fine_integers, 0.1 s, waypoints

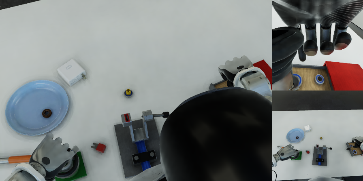R 283 -259 61, -2 -8 -100, -99 15 1, 30, tips -6 -69 136, -7 -113 134, 5 -76 88, 19 -80 85, 30 -85 75. L 194 216 64, 16 14 -98, 64 -77 -1, 69, tips -10 57 138, -10 141 132, 7 79 84, 22 81 85, 36 82 77. Camera -32 94 714, 48 -14 -86, -27 -96 0
28343,-25903,6105,20094,-23284,717,3020,-600,-6912,13625,-685,-11296,13423,511,-7595,8760,1922,-7951,8546,3044,-8514,7529,19428,21617,6361,-28695,-10333,-2983,6889,-963,5659,13776,-1030,14129,13215,667,7865,8443,2157,8135,8475,3558,8185,7698

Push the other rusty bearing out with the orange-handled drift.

28378,-25940,6180,19990,-23360,721,3515,-586,-6950,13612,-676,-11261,13415,511,-7595,8759,1922,-7951,8545,3043,-8515,7522,19428,21317,6384,-28824,-10254,-2782,4969,-963,5659,13776,-1030,14129,13215,667,7865,8444,2159,8134,8486,3558,8185,7698
